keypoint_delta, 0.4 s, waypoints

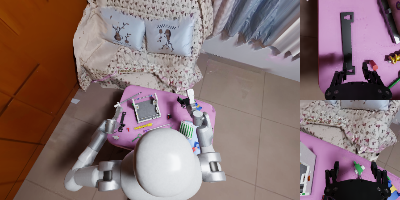R 238 1034 438, -15 57 81, 98 -1 19, 69. L -255 1187 268, 5 96 27, 98 0 -19, 34. Camera 1262, -1 93 37, 100 2 0

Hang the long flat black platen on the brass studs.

L492497504497503499487500496
